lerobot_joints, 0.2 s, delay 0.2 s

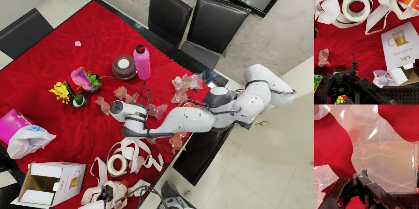R joints -105 -74 126 -61 56 111 3, 533 143 22, -1 0 -100, -34 94 0, 64. L joints 1 -63 10 -161 7 126 1, 347 463 387, 45 1 -89, -2 100 0, 87. Camera 255 200 1022, 19 -26 -95, -80 -60 0
{"right_j1.pos": -105.1, "right_j2.pos": -73.7, "right_j3.pos": 126.3, "right_j4.pos": -61.5, "right_j5.pos": 55.7, "right_j6.pos": 111.1, "right_j7.pos": 3.4, "right_grip.pos": 73, "left_j1.pos": 0.5, "left_j2.pos": -62.9, "left_j3.pos": 9.6, "left_j4.pos": -161.3, "left_j5.pos": 6.8, "left_j6.pos": 125.9, "left_j7.pos": 1.1, "left_grip.pos": 100}

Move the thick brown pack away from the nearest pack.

{"right_j1.pos": -105.2, "right_j2.pos": -74.3, "right_j3.pos": 126.3, "right_j4.pos": -61.1, "right_j5.pos": 55.7, "right_j6.pos": 111.8, "right_j7.pos": 3.6, "right_grip.pos": 100, "left_j1.pos": 0.5, "left_j2.pos": -62.9, "left_j3.pos": 9.6, "left_j4.pos": -161.3, "left_j5.pos": 6.8, "left_j6.pos": 125.9, "left_j7.pos": 1.1, "left_grip.pos": 100}
